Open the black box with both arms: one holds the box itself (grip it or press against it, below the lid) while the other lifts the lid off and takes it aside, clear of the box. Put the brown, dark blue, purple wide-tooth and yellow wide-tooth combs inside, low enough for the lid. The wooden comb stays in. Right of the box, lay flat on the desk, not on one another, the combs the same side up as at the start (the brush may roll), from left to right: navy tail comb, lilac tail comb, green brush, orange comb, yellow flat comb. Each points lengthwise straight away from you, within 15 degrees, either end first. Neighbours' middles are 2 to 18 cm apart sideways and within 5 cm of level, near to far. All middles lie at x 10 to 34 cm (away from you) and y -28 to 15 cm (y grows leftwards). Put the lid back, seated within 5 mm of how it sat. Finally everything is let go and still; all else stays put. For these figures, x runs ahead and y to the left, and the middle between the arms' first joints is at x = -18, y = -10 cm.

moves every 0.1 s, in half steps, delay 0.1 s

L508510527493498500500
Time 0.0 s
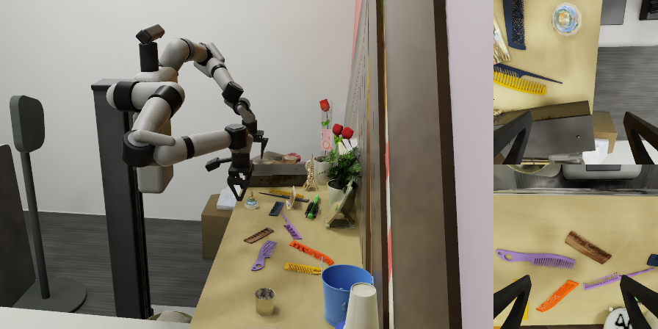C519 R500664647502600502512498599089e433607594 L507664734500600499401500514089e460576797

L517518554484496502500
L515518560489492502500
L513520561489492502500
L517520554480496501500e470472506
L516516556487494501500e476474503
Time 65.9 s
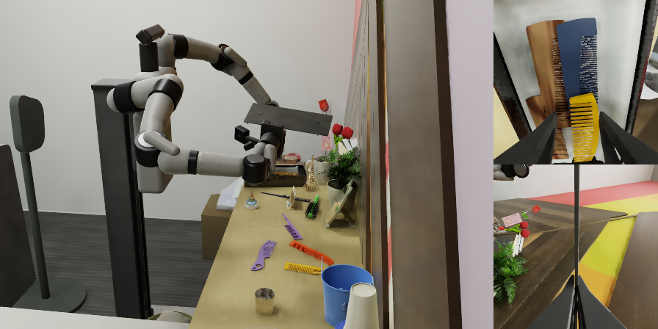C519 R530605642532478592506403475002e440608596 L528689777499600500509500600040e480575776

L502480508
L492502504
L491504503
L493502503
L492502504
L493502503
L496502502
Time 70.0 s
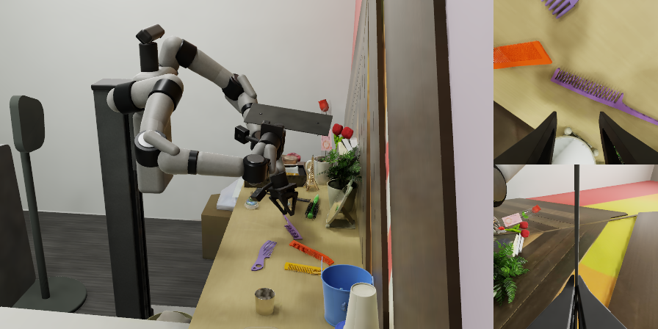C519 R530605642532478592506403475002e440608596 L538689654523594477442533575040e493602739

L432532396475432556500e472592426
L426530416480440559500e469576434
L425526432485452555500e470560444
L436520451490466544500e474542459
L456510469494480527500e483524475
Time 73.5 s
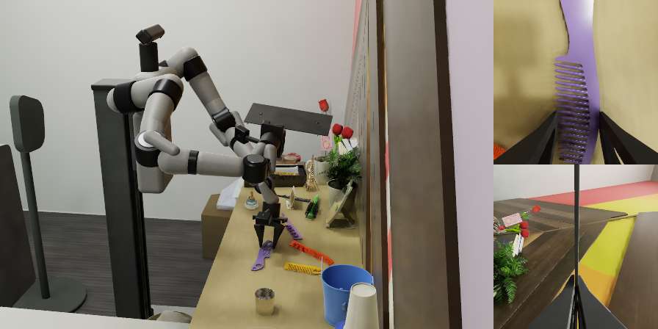C519 R530605642532478592506403475002e440608596 L521704633490593466404500529039e484623720

L500490500
L500480500
L499466502
L499456502
L499472502
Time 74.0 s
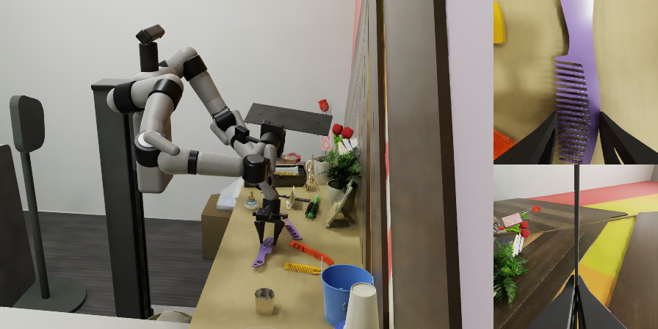C519 R530605642532478592506403475002e440608596 L521698632491593465404502528039e485623721

L498492503
L493502503
L492502504
L493502503
L492502504
L496502502
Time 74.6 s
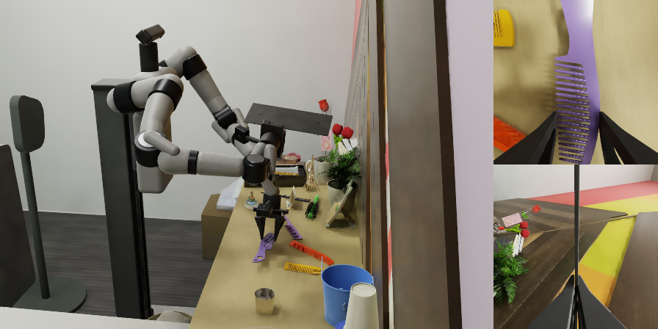C519 R530605642532478592506403475002e440608596 L521697633491593465404501528039e486622722

hold
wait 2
L501500503e501498503
L506500513501498498500e504496512
L515502532501496496500e510492528
L526500551499494494500e515486546
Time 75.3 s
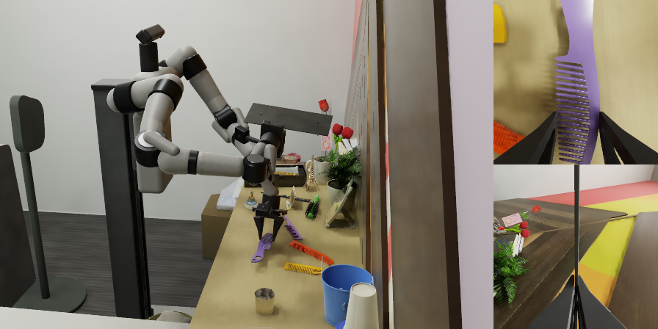C519 R530605642532478592506403475002e440608596 L520697635489593465404499528039e487621726

L537498572502490494500e518480560
L540496588503488492500e519472570
L539490600504484491500e519462577
L540486615505482492500e516452585
L538478628506480494500e512444591
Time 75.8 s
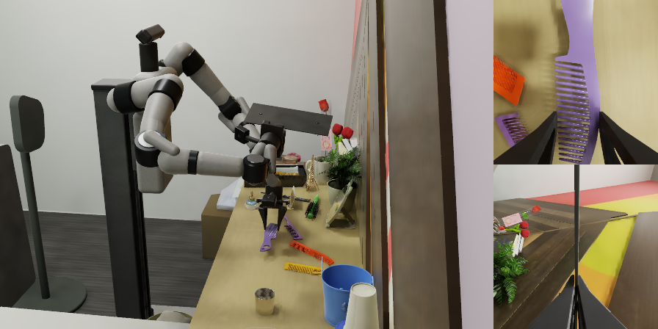C519 R530605642532478592506403475002e440608596 L526696656495594466402501518039e490613742

L534470635506476494500e505434594
L525462641509474494500e498426594
L516456642509472497500e490420592
L511448639509470497500e481416588
L505444635509468497500e471416581
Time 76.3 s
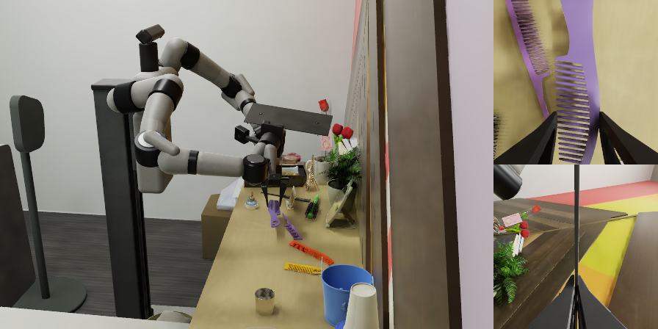C519 R530605642532478592506403475002e440608596 L528687688501596471400500496039e489597764

L494440623508468498500e463418574
L488442609508470498500e460422565
L485444596507472497500e457430555
L483450580506476499500e458440546
L484458564504480498500e461452537
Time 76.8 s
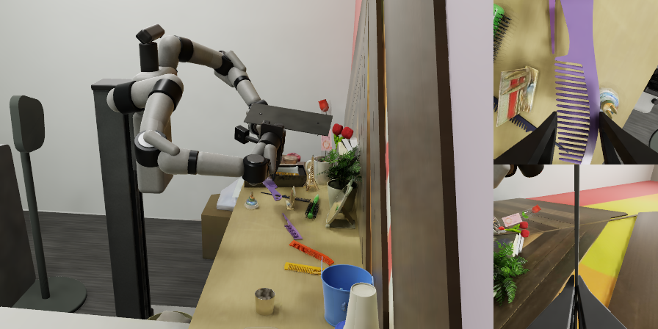C519 R530605642532478592506403475002e440608596 L522675713505597477404498472039e481580779

L491468547504484498500e471466526
L494478527502490497500e481480514
L502490511e491490506
L503496502
L506496499
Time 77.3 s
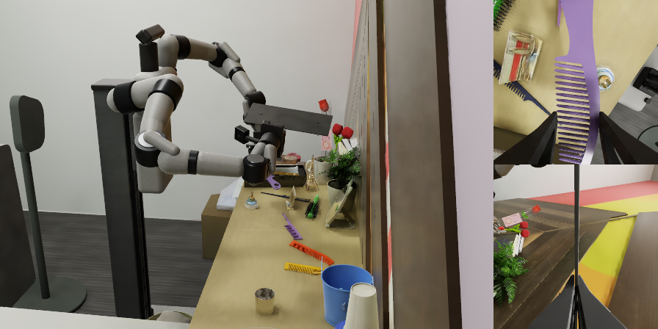C519 R530605642532478592506403475002e440608596 L519671719507597479407499464039e476574783

L507496500
L507496500
L504498501
hold
L503504509497494501500e496502507
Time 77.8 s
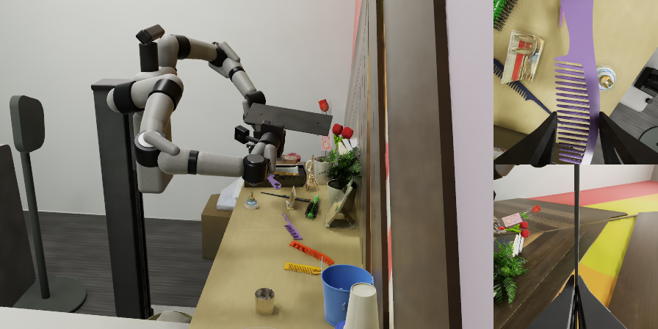C519 R530605642532478592506403475002e440608596 L520670720508597479407500464039e475574785

L509516534490476501500e481506521
L517532576483450501500e461512541
L522548627483426501500e444516556
L522554675488410497500e430510559
L512550704497404493500e427502553
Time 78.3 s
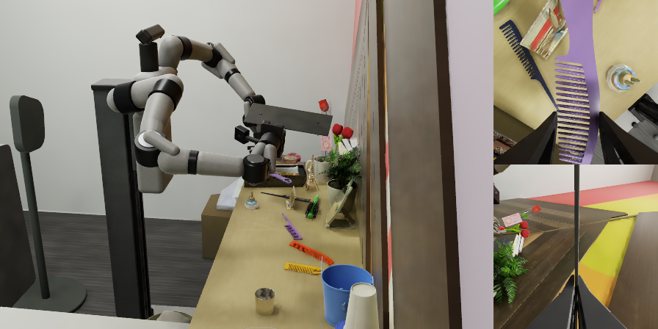C519 R530605642532478592506403475002e440608596 L524677739521594473432494427039e467575792

L495542712506408494500e432496541
L484530688509424494500e444492530
L483516625507452497500e465492517
L490508558504480501500e486496507
L503500514
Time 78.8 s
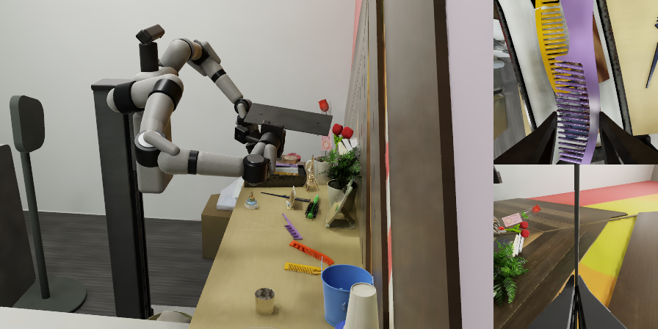C519 R530605642532478592506403475002e440608596 L521684777533594493479501402039e455574799

L507498500
L504500498
L504500498
L504500498
L504500498
hold
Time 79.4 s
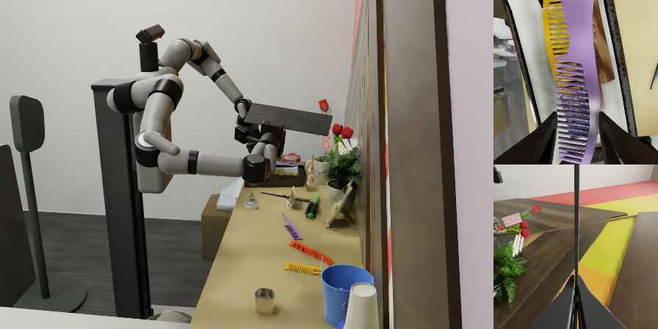C519 R530605642532478592506403475002e440608596 L522683776534594493479501402039e455575799

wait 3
L502530501
L500556500
L493554500
L492534497
L500520500
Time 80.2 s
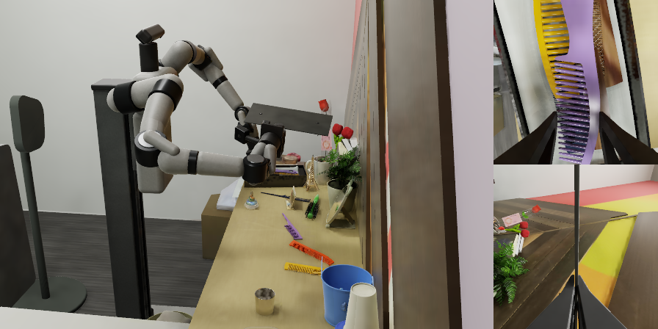C519 R530605642532478592506403475002e440608596 L521692776534594493480500402039e457580799

L502512501501502498514
L499506502500502500512
L501502503500500500508
hold
hold
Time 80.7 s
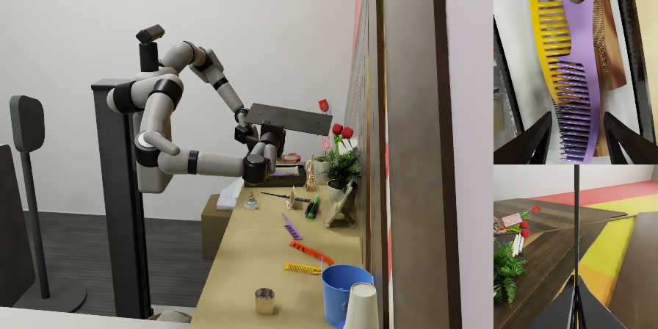C519 R530605642532478592506403475002e440608596 L522693776534594493480500402050e458580799

hold
L500490500
L500480500
L498454499
L497430501
L499448504
L496480507e496478495
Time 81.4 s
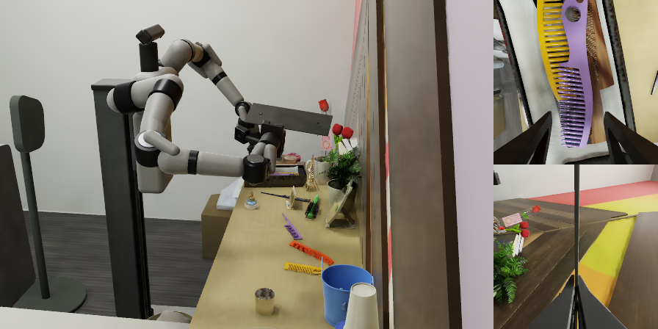C519 R530605642532478592506403475002e440608596 L524683776536593493479500402050e456576799

L488502500e502492494
hold
L511492495
L502496497
hold
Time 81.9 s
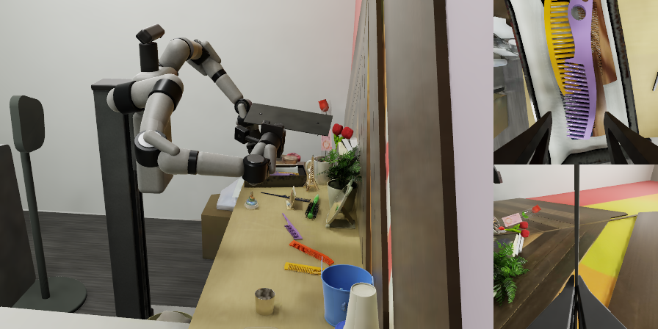C519 R530605642532478592506403475002e440608596 L522684777534594494480501402050e455574799

hold
hold
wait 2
L504500479500508500500e507502497
L521496425497528501500e527510489
L537486352494554498500e553516475
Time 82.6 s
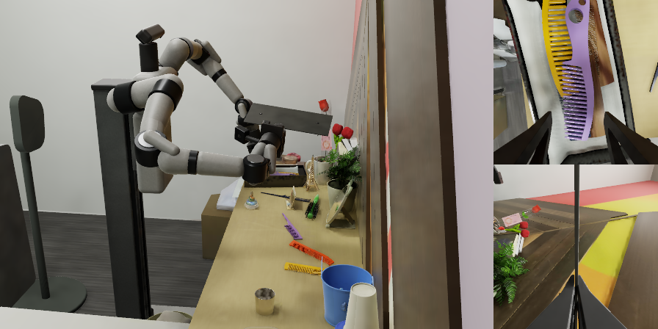C519 R530605642532478592506403475002e440608596 L523683772534594491474500404050e459575797

L542472298494574498500e572518459
L533458275499584497500e582514444
L519450282506584494500e583508435
L507448308508576491500e574500431
L501454352509562489500e557494439
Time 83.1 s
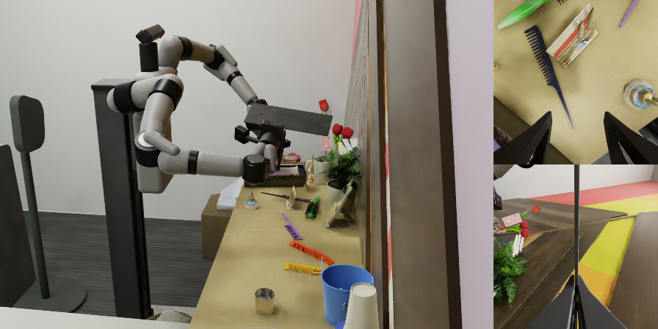C519 R530605642532478592506403475002e440608596 L530674723523593472420501440050e473577787

L499470411508538491500e535494458
L498488463505516496500e515498481
hold
L499502504
L499502504
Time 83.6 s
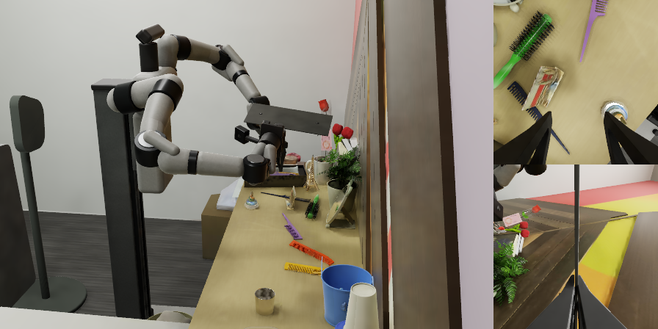C519 R530605642532478592506403475002e440608596 L530670711521593471411506454050e480576780

L499502504
hold
hold
L502504497500502500500e504504498
L513512484503508499500e514516485
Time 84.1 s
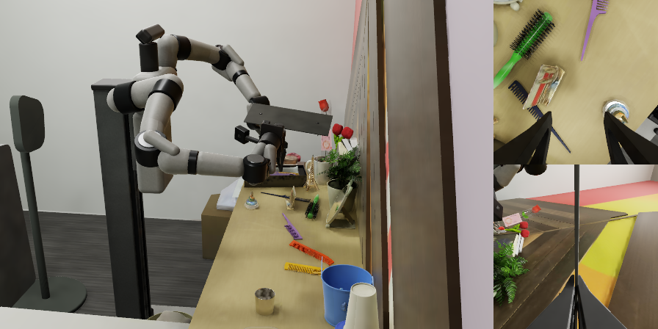C519 R530605642532478592506403475002e440608596 L530670711521593472411507455050e481578778

L528524465506514499500e529532471
L540538443506518499500e541552453
L542546422506520499500e546566437
L539554408504520501500e545576424
L534554398505518503500e540580414
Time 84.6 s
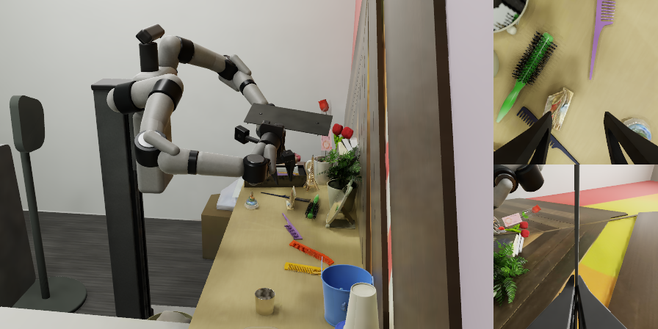C519 R530605642532478592506403475002e440608596 L540679699520595475405512470050e488589767

L525554392504512505500e531582405
L516550388503508507500e521580399
L501548393502504511500e511574400
L490542402503500514500e502562403
L481536416503498514500e495550413
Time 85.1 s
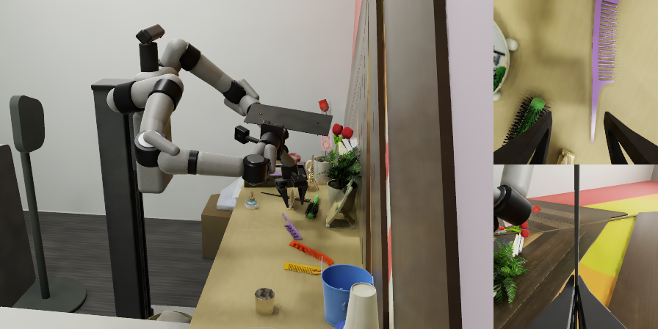C519 R530605642532478592506403475002e440608596 L546691676513597480403508475050e493605746

L475530429500498514500e492538428
L476522446500496512500e492528447
L484514470500496507500e493516467
L492508487e497506486
hold
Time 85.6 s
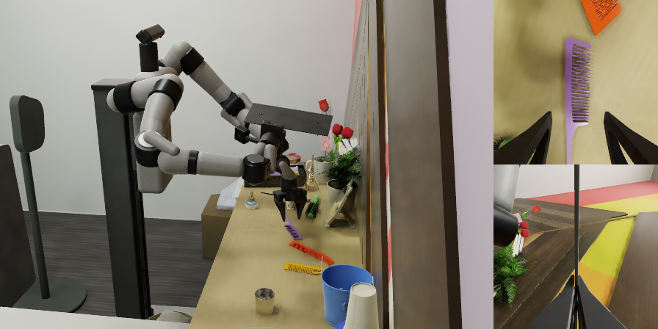C519 R530605642532478592506403475002e440608596 L542695665507598481403501474050e492612733

hold
hold
hold
L502520497
L503540495
L499542494
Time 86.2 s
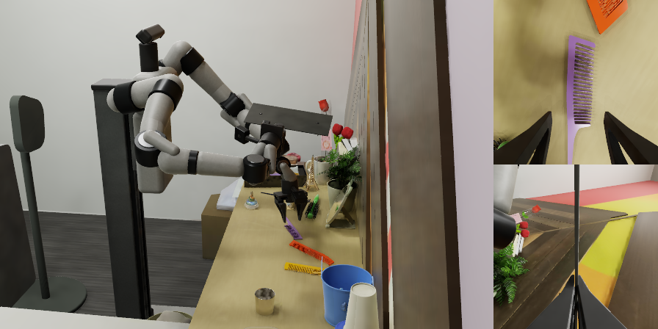C519 R530605642532478592506403475002e440608596 L543699666507598482404502473050e492613731

L496532492
L499518490
L500512493
L499506494497502501495
L501502496497502501495
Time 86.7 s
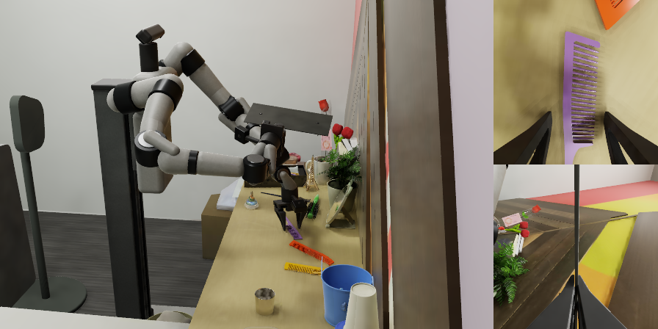C519 R530605642532478592506403475002e440608596 L542704665506598481404501473049e491615729

L499502497500502500492
L500502500500502500492
L502502501500500500492
L503500499498500499492
L500500500501500498492
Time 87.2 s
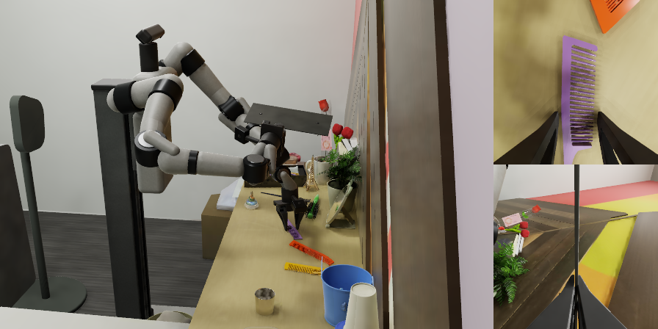C519 R530605642532478592506403475002e440608596 L542704665505598480404500474034e491615728

L501500498501500498492
L501500498500500500492
L502500501500500500495
L501502503500500500495
L500490500500500500506
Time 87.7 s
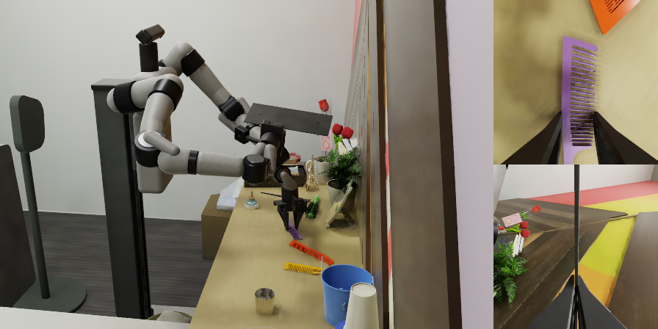C519 R530605642532478592506403475002e440608596 L542704665506598481404500474029e491614729

L498480499
L498464499
L502454501
L505468503
L502488504
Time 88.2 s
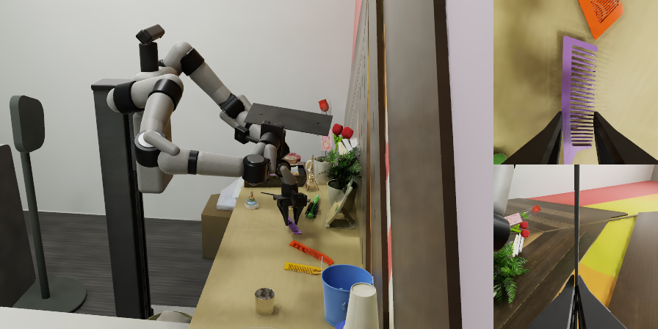C519 R530605642532478592506403475002e440608596 L543697664506598480403500474029e492613730

L499498504
L498500503
hold
L496500502
hold
hold
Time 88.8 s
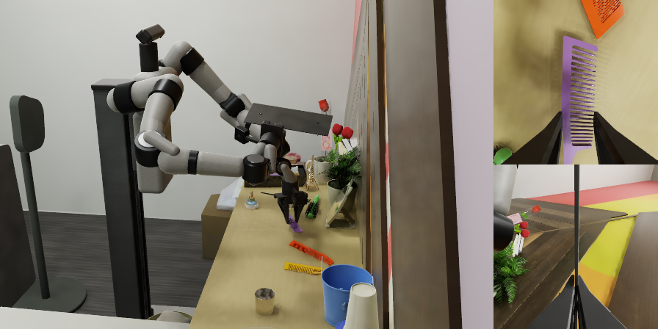C519 R530605642532478592506403475002e440608596 L542697665505598480403500474029e492611732

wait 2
L498484503500516500500
L496470507500532500500
L500456507498538499500
L506452509499538497500
L503458509499540497500
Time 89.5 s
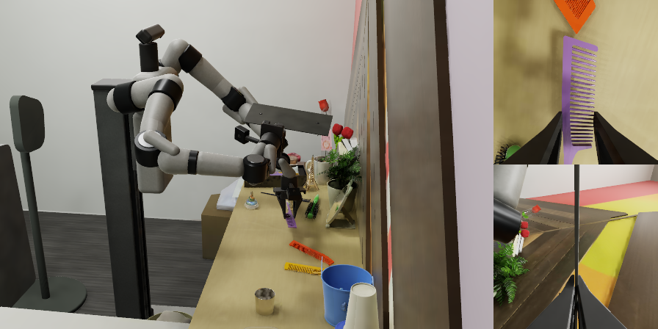C519 R530605642532478592506403475002e440608596 L540691666500598480400499497029e494605736

L501458510499540497500
L500458512501538498500
L501458510500538500500
L501458510500540500500
L498460513501540498500
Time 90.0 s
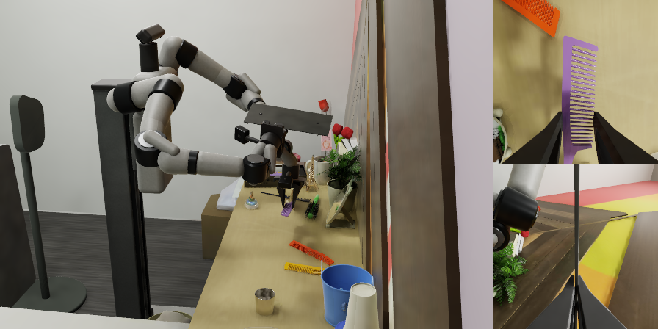C519 R530605642532478592506403475002e440608596 L539682667493598480405500531029e495595742

L495468516501540498500
L492474519501540498500
L488486526503540499500
L486494529503538499500
L482502531502538501500
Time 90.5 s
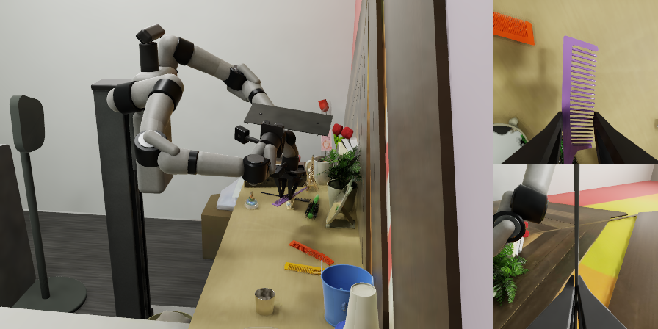C519 R530605642532478592506403475002e440608596 L536677672488598483420501561029e495589747

L478504533502540501500
L479506536503540499500
L479506536501540498500
L480506535503540499500
L480506537503540499500
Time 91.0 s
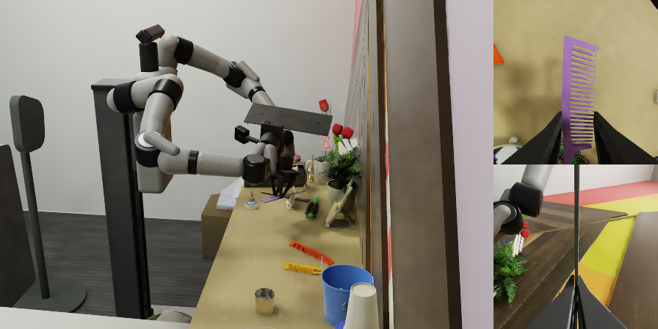C519 R530605642532478592506403475002e440608596 L530679679483598488445501584029e494587752

L480506537503540499500
L484508539503538499500
L484510539503538499500
L484508539503538499500
L483510541503538499500
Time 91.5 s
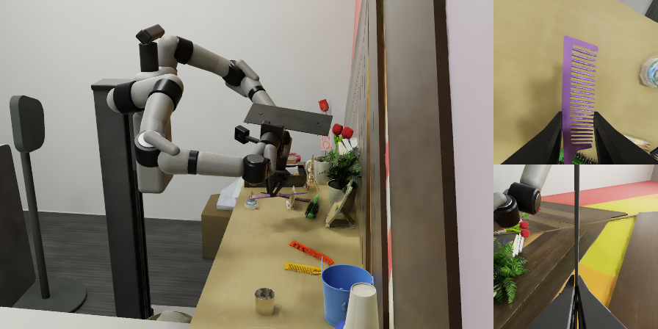C519 R530605642532478592506403475002e440608596 L524681686479598494477501597029e493587754

L484510539504538498500
L485516538502538497500
L485520533501540498500
L490544529502530501500
L491566521502522501500
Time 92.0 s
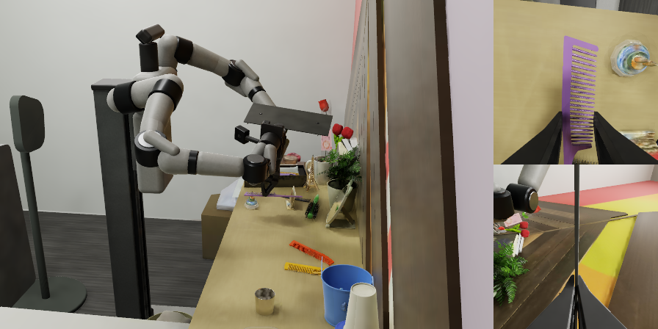C519 R530605642532478592506403475002e440608596 L521686696480598502508499600029e493589755

L486556507499514502500
L489552498499508502500
L501560498
L498556499
L492536495
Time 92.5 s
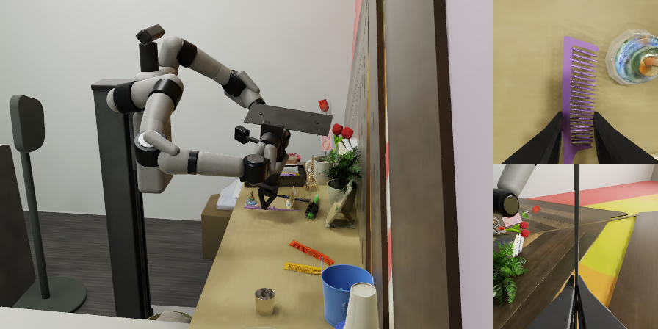C519 R530605642532478592506403475002e440608596 L519701698479598504514499599029e493597751

L498518492
L505508496498502499514
L502502497498502499512
L500502500500502500508
L500500500
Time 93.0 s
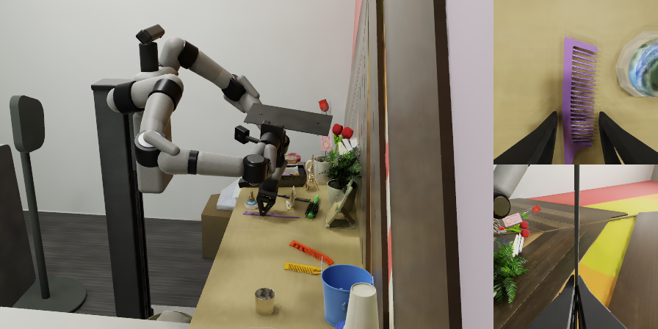C519 R530605642532478592506403475002e440608596 L519703697479598503514500599040e493599750

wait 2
L500490500
L501480498
L500448500500500500519
L504420505503500499519
L510442511504500498511
L511480509
